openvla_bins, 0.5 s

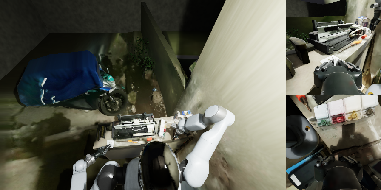R 330 437 1187, -3 62 79, 46 -69 56, 13. L -324 499 1143, 63 -31 71, 73 54 -41, 14. Camera 1226, 3 -62 -79

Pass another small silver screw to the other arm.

128 128 128 128 128 128 32 124 122 112 128 128 128 37
